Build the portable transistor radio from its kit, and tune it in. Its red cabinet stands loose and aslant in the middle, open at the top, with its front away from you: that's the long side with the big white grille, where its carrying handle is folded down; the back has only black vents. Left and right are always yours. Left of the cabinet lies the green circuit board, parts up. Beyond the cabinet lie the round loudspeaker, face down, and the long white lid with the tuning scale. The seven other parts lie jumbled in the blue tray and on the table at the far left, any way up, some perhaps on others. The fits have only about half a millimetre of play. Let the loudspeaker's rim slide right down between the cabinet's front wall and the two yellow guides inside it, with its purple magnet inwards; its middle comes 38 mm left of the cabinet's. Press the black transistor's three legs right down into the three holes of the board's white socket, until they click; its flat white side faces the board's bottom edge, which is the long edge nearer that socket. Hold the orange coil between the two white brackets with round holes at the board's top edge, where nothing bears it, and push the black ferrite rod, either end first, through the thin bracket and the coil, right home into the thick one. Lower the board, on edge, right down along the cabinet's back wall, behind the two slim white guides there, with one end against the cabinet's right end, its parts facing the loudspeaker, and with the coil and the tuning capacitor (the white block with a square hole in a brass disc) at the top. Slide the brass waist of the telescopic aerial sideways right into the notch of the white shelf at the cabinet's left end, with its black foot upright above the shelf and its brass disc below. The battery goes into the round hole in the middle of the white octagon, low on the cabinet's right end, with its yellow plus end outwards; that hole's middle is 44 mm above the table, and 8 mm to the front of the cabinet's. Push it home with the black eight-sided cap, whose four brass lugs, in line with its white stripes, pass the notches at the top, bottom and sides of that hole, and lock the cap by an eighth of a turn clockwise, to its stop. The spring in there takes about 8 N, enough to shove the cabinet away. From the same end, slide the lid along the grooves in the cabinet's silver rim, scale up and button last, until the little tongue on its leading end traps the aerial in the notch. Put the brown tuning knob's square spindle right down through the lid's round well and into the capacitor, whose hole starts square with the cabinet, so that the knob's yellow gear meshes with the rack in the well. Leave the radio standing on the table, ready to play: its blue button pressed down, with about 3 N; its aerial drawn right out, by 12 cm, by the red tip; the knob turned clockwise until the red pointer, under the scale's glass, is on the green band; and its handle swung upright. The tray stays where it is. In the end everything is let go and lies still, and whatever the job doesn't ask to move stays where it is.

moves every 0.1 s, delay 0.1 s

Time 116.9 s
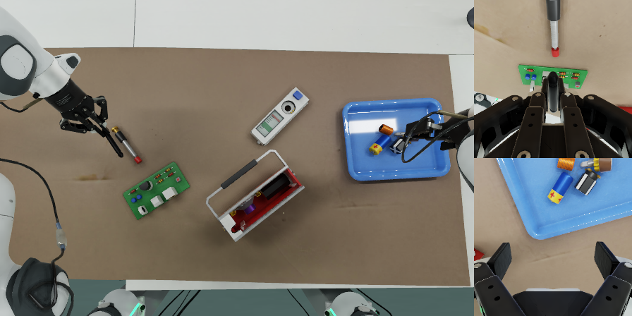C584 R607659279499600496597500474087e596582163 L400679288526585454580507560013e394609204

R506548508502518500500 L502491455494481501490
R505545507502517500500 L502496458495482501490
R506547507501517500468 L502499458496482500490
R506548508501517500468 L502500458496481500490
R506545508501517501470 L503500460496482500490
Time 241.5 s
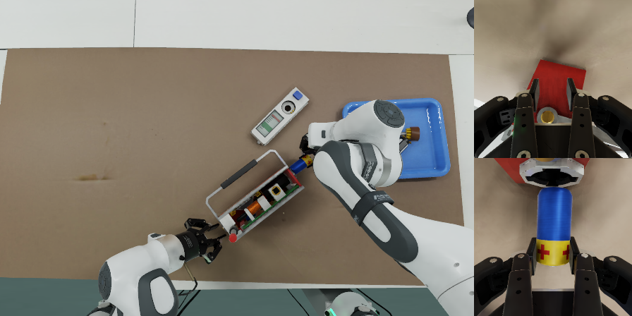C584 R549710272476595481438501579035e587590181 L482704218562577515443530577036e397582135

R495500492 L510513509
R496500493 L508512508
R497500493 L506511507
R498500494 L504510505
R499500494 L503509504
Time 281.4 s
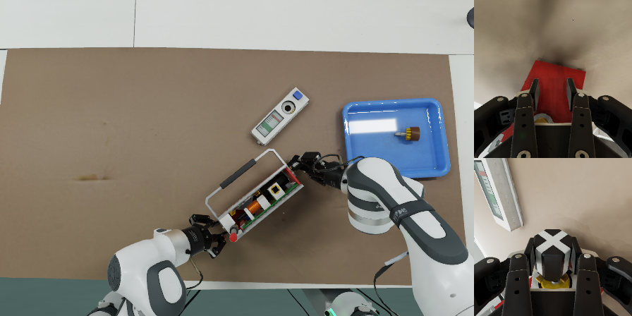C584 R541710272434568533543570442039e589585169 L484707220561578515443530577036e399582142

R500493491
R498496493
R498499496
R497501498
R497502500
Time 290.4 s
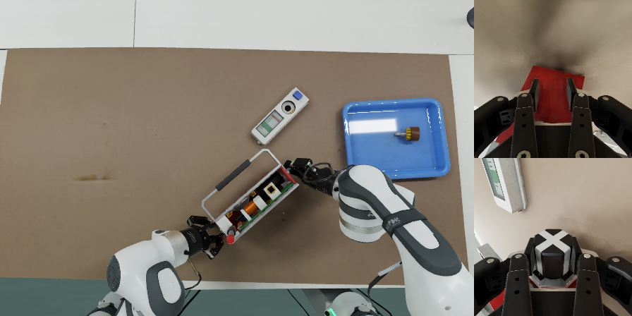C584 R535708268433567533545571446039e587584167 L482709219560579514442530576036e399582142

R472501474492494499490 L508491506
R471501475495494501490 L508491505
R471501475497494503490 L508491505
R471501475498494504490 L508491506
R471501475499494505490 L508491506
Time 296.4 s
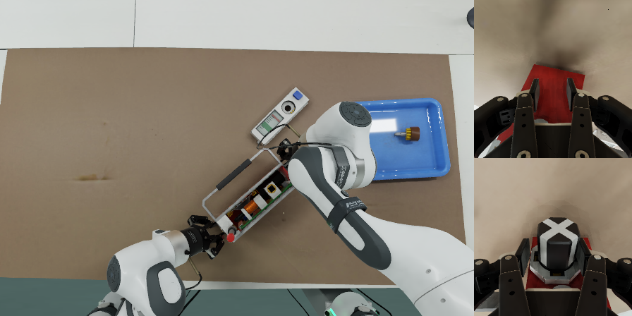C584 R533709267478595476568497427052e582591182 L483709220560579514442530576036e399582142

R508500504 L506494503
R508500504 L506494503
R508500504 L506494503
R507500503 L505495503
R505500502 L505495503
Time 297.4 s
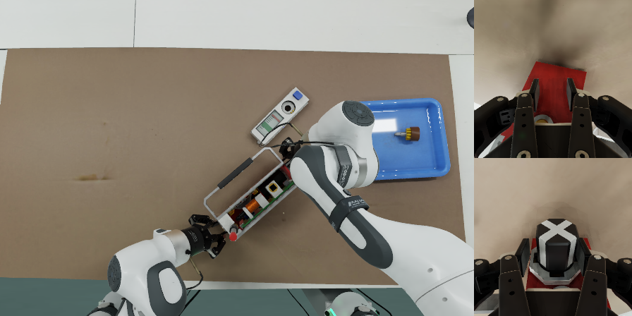C584 R535709268478595477566497425053e582591181 L484707220561578515443530576036e399582142

R507464507
R508455507
R507449503
R506446500
R504464512502498498500
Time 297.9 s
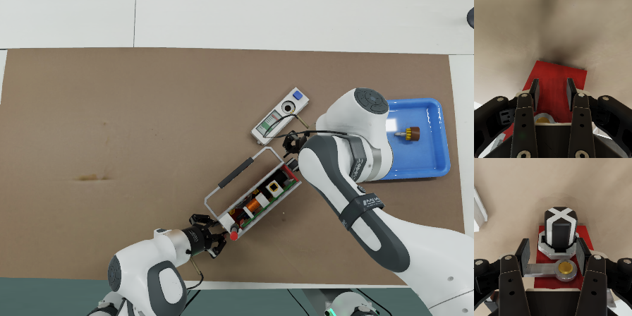C584 R536698270477594476566497425053e583590180 L485707221561578515443530576036e399582142

R503484526503498497500
R503500531503497496500
R502512539503497495500
R500519546503497494500
R499518545503497495500
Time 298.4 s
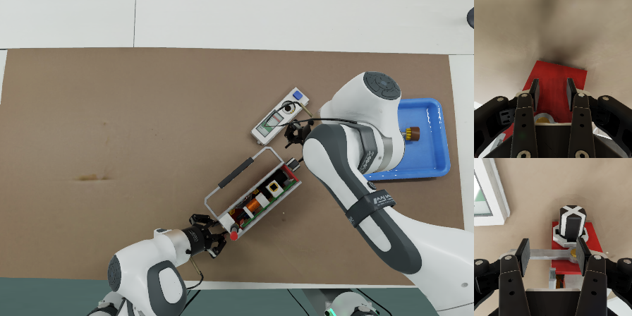C584 R536691278477595480567500425053e583591182 L485707221561578515443530576036e399582142

R498518549503497495500
R498517551504497495500
R499514547503497495500
R498514548503497495535
R498514547503497494535
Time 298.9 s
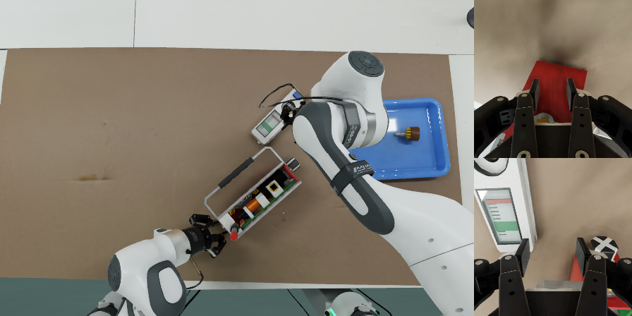C584 R534697295480597483568501427054e580601195 L485707221561578515443530576036e399582142

R498513545504497494533
R499510534503497495519
R499509529503497495506
R500507525502498495500
R500505523502498496500
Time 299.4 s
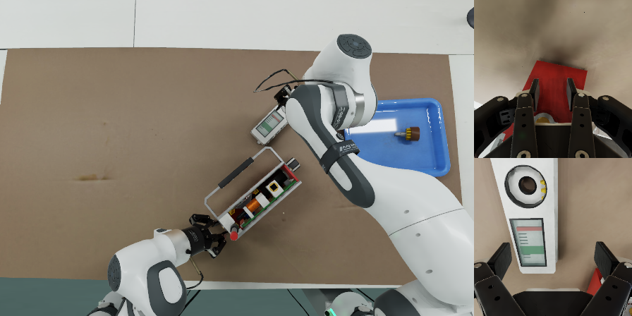C584 R533701305483597485569502428087e577610202 L485707221561578515443530576036e399582142

R500504522502498496500
R500504519502498496500
R500505517502498495500
R501505516502498495500
R501504515502498495500
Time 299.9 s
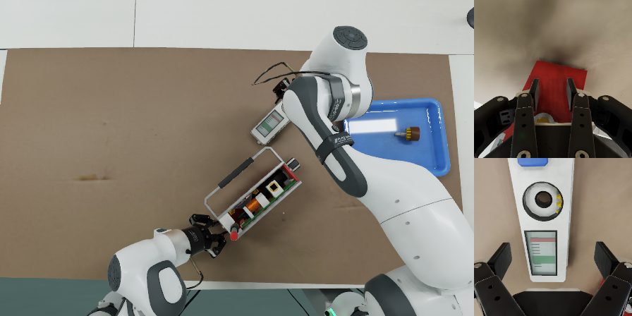C584 R533702311483598486570502428087e576615206 L485707221561578515443530576036e399582142

R500504515502498496500
R500503512502498496500
R501502509502498496500
R501502507501498496500
R502501505501499496500
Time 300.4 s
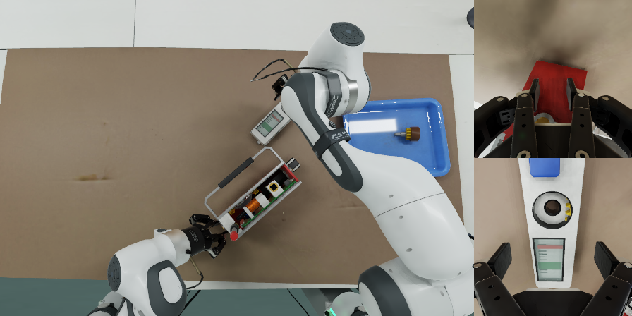C584 R533703314484598487570502429087e576619209 L485707221561578515443530576036e399582142

R502501504501499496500
R502501504501499496500
R501501503501499497500
R499501502
hold
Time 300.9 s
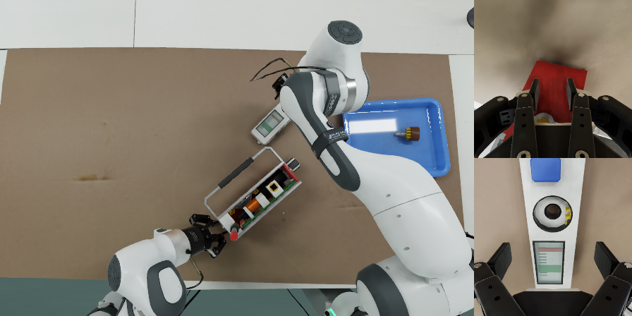C584 R533703315486598488571501429087e575620209 L485707221561578515443530576036e399582142

hold
hold
hold
hold
hold
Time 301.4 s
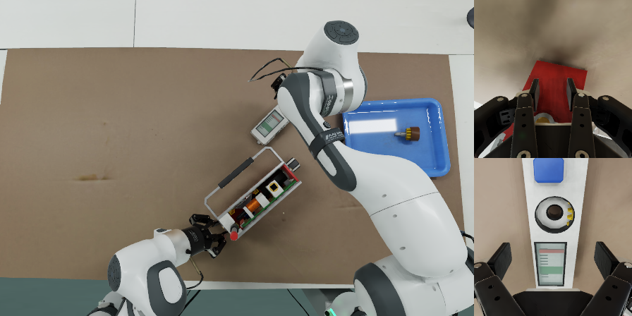C584 R533704315487598488571501429087e575621209 L485707221561578515443530576036e399582142

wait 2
R500507498
R499513497
R498518497
R498518497
R497518498
R496515499
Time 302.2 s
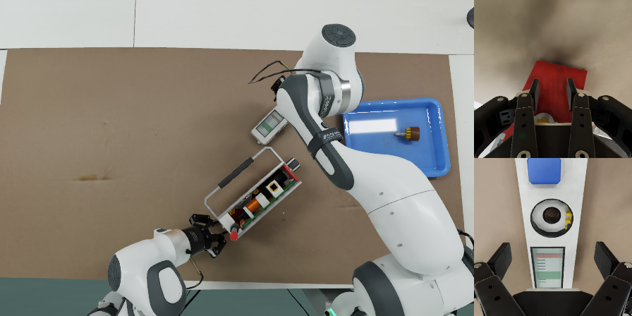C584 R533707314488598487571499429087e574622210 L485707221561578515443530576036e399582142

R496514499
R496513498
R496513498
R496512498
R497509499
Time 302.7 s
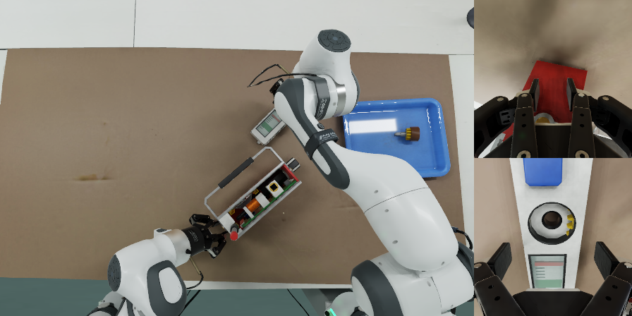C584 R533711314488598487571499429087e574622210 L485707221561578515443530576036e399582142

R497507499
R497505500
R497504500
R497504500
R497504500
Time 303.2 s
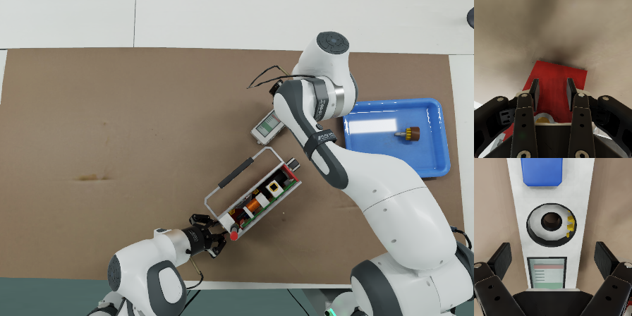C584 R533712314488598487571499429087e574623210 L485707221561578515443530576036e399582142

R498503499
R498501498
R499499497
R499497497
R499496497
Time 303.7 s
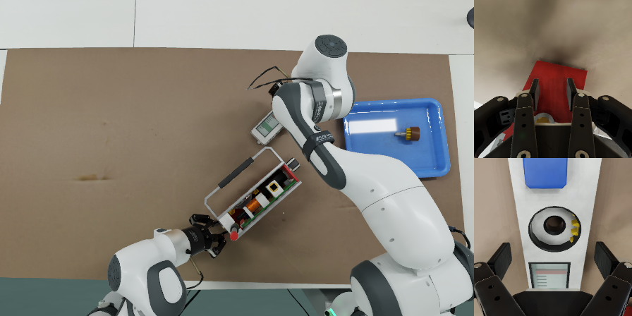C584 R532714314488599488570500429087e574622210 L485707221561578515443530576036e399582142

R499495497
R500496498
R500497498
hold
hold
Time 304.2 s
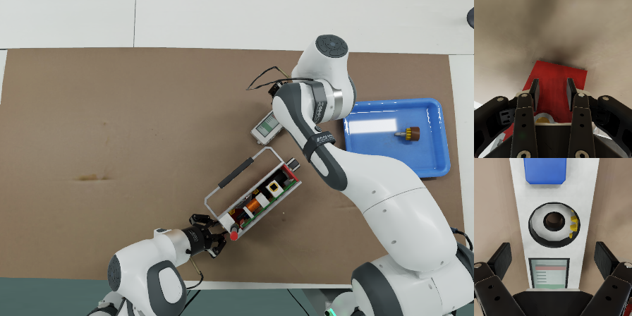C584 R532713314488599488571501429087e574622210 L485707221561578515443530576036e399582142

hold
hold
hold
hold
R500500501500500500460
R500500501500500500460
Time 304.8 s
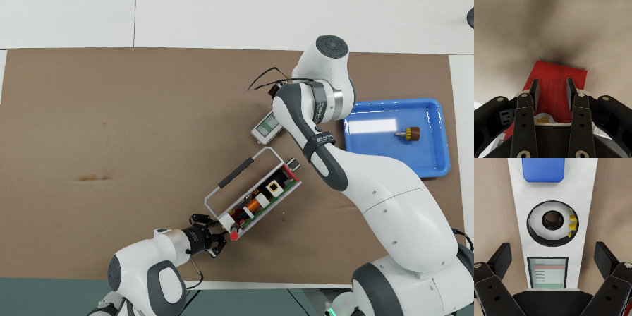C584 R532713313487598488571500429087e574621209 L485707221561578515443530576036e399582142

R500500501500500500460
R500500501500500500460
R500500501500500500460
R500500501500500500460
R500500501500500500460
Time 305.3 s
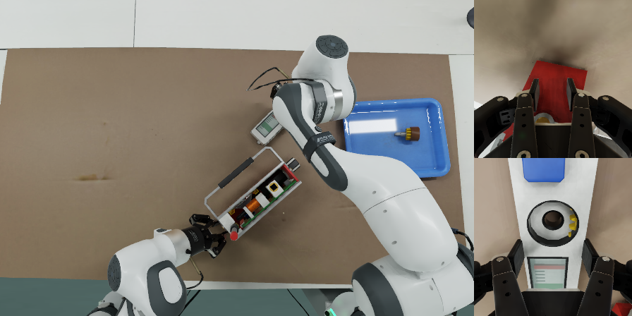C584 R532713313487598488571500429063e574621209 L485707221561578515443530576036e399582142

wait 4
R500485501
R500470501
R500455501
R500443500
R500432499
R501426498
